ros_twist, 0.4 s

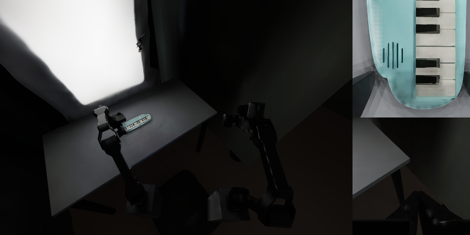R 353 -256 280, 77 -1 -64, -2 -100 -1, 0. L 427 465 21, 21 -28 -94, -79 -62 0, 86. Camera -112 38 863, 62 4 -78, 5 -100 -1

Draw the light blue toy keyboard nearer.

right_twist: {linear: {x: 0.000, y: 0.000, z: 0.000}, angular: {x: 0.00, y: 0.00, z: 0.00}}
right_gripper: {position: 0.000}
left_twist: {linear: {x: 0.013, y: -0.012, z: -0.006}, angular: {x: -0.01, y: 0.00, z: 0.00}}
left_gripper: {position: 0.084}
